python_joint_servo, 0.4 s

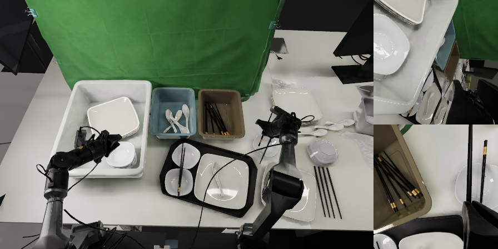R joints -19 105 -90 12 58 12, 432 -403 160, 38 4 -93, -44 -87 -22, 6. L joints 16 60 -51 -55 55 -16, 298 219 280, 70 -50 -51, 37 -36 86, 29. Camera -115 -37 1039, 55 -1 -84, 3 -100 3
right.servo_j([-0.338, 1.836, -1.565, 0.216, 1.016, 0.207])
right.gripper.move(0.006)
left.servo_j([0.276, 1.045, -0.897, -0.968, 0.958, -0.278])
left.gripper.move(0.029)

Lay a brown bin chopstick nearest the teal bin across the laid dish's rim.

right.servo_j([-0.372, 1.861, -1.320, 0.208, 0.765, 0.155])
right.gripper.move(0.002)
left.gripper.move(0.030)
